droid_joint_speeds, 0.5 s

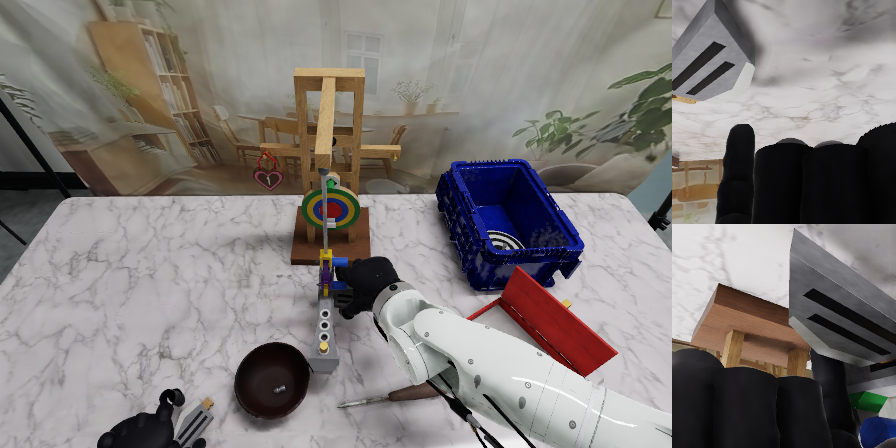R joints -63 -54 24 -92 -49 26 3, 473 -41 80, 5 51 -86, -100 1 -6, 46, tips -27 -125 202, -13 -181 197, -30 -138 94, -13 -137 83, 2 -129 80. L joints 117 -36 -41 -111 19 55 55, 245 243 30, 34 -34 -88, 79 61 7, 62, tips -54 128 192, -41 198 189, -29 139 86, -18 136 76, 1 131 70. Camera 84 -15 708, 68 0 -73, 0 -100 0

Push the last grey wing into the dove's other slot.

[0.00, 0.00, 0.00, 0.00, 0.00, 0.00, 0.00, 1.00, 0.000, 0.000, 0.000, 0.000, 0.000, 0.000, 0.000, 0.000, 0.000, 0.000, 0.000, 0.000, 0.000, 0.000, 0.000, 0.16, -0.28, -0.26, -0.03, 0.07, 0.10, -0.13, 0.31, 0.000, 0.000, 0.000, 0.000, 0.000, 0.000, 0.000, 0.000, 0.000, 0.000, 0.000, 0.000, 0.000, 0.000, 0.000]
